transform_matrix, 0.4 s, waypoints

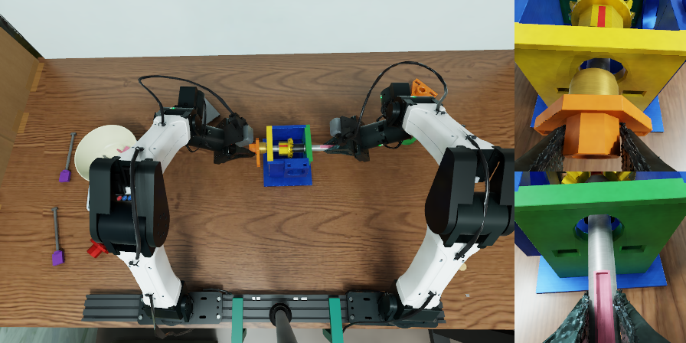R 388 -125 93, 1 81 -59, 100 0 2, 16. L 388 83 97, 3 -81 -59, -100 -5 1, 27. Camera 68 33 799, 34 4 -94, 0 -100 -4
right matrix: -0.021 1.000 0.011 0.388 0.590 0.004 0.808 -0.125 0.807 0.023 -0.590 0.093; gripper: 0.016
left matrix: 0.037 -0.999 0.030 0.388 -0.588 -0.046 -0.808 0.083 0.808 0.012 -0.589 0.097; gripper: 0.027

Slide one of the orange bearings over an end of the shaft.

right matrix: -0.039 0.999 -0.001 0.387 0.588 0.024 0.809 -0.123 0.808 0.031 -0.588 0.093; gripper: 0.000
left matrix: -0.022 -1.000 0.020 0.384 -0.584 -0.004 -0.812 0.070 0.812 -0.030 -0.583 0.095; gripper: 0.000
